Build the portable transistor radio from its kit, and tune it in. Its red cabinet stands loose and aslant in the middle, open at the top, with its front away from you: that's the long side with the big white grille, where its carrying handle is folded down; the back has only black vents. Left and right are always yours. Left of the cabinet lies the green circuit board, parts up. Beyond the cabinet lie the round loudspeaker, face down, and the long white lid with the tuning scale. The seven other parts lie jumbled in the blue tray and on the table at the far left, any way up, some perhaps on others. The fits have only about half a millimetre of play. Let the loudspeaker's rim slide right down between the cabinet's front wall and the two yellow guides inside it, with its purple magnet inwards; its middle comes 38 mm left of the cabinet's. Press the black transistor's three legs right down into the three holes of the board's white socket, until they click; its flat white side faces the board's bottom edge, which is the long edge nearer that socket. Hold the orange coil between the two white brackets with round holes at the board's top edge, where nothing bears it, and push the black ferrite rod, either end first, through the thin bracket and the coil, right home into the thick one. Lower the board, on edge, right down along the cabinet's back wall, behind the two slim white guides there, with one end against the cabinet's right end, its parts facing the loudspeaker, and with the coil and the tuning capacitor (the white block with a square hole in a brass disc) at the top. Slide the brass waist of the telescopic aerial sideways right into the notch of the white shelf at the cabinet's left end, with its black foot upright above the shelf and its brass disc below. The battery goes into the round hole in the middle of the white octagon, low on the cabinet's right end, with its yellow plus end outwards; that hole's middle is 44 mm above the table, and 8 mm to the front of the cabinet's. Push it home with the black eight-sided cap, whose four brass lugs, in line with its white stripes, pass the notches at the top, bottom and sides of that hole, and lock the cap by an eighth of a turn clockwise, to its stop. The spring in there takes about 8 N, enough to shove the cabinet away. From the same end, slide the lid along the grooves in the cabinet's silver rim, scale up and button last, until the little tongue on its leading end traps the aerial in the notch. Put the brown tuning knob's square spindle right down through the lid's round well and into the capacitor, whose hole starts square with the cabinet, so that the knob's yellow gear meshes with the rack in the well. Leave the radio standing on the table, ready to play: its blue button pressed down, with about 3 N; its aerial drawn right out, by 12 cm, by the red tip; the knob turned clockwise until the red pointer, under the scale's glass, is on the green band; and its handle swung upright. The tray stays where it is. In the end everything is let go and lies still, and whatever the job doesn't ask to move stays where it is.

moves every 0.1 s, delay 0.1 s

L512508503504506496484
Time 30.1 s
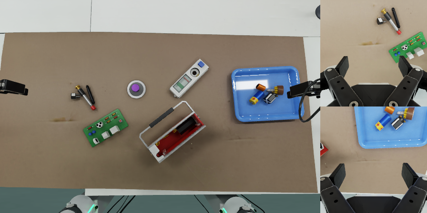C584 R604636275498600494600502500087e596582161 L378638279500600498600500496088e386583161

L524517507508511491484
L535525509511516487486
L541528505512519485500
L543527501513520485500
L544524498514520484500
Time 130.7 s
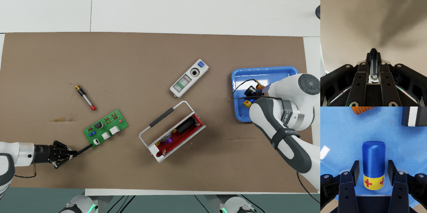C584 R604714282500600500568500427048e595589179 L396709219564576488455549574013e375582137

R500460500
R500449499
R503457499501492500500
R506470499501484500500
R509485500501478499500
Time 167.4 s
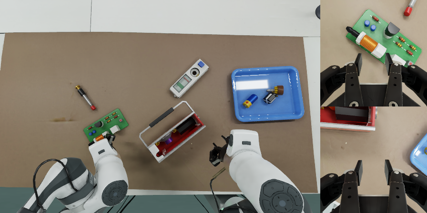C584 R551665238503598520576485563038e601583119 L431698235461586532541485590045e392582132

R550499498496518503500 L517510502505512512500
R549499498496518504500 L517509502505512512500
R549499498496519504500 L518509502505512512500
R549499498496519504500 L519508502505512512500
R549499498496519503500 L520508502505512512500
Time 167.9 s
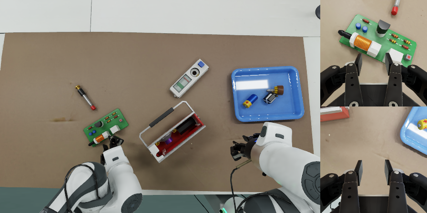C584 R569666238503599512588491547038e602583117 L434700235454576546557485581045e396582135

R548498499496518503500 L521508503505512512500
R548497499496519503500 L521509503505512512500
R547496501496518503500 L521510502505512511500
R533495502498514502500 L518510501503508507500
R530495503498512502500 L517510500502507506500
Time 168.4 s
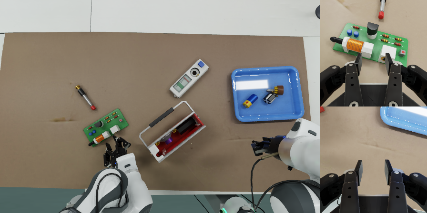C584 R588666237502600505596497528038e601584116 L438700236451564559570489570045e399582139

R526496503497512501500 L516508501502507506500
R526496504497511501500 L516508501502507506500
R525497505497511501500 L516508500502507505500
R522498507497509500500 L516509499501506504500
R519499508497508500500 L515509499501505503500
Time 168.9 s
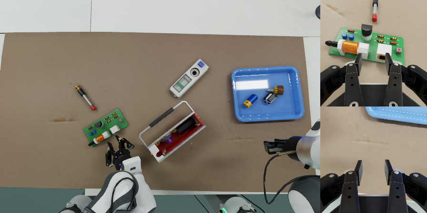C584 R597665236500600502599500516038e600584116 L440701237450557565576493564045e401582143

R515500509498507500500 L514508498501504503500
R512500509498506499500 L513508498500503502500
R509500508498504499500 L516508498501505504500
R506500508498503499500 L518509498503508506500
R505500508499503499500 L520510498504510509500
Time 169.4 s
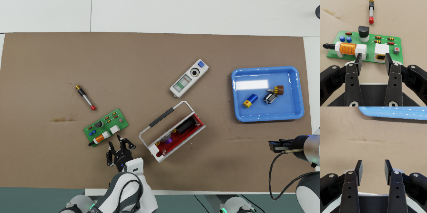C584 R601665236499600501599501512038e600583117 L441701238450553569579496561045e402582146

R505500508499503499500 L520512496503509508500
R505500508499503499500 L518512495501506504500
R504500507 L516511495499504501500
R503500505 L513508496
R502500503 L512506497
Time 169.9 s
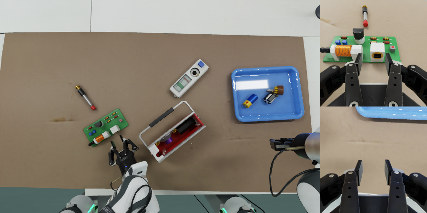C584 R602665238499600500600501509038e600583118 L444702238452546574584500555045e404583150

L511506497
L510506496
R499499498 L507506497
R499499498 L504504498
R499499498 L501502500
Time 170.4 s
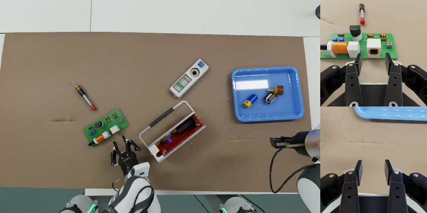C584 R602665239500600499600500509038e599582120 L446703237453547575585500553045e405583152

R499499498
R499500498
R500500498
R500500498
R501500498
R501500498
R500500498 L493505509
R500500498 L489509516
